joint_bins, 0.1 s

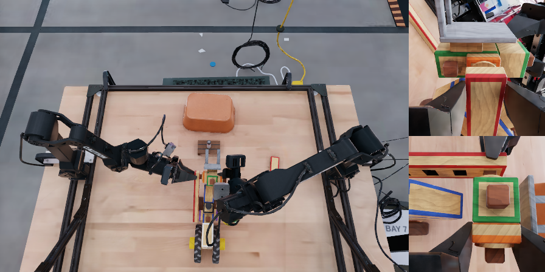R joints 24 106 87 -52 38 12, -71 -42 180, 46 50 -74, 86 -5 51, 31. L joints -1 98 25 66 12 -59, -50 42 156, -24 -96 -12, -50 2 87, 31. Camera -298 -4 1021, 41 1 -91, 0 -100 -1

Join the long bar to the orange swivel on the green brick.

128 129 129 128 128 128 0 128 128 128 128 128 128 0
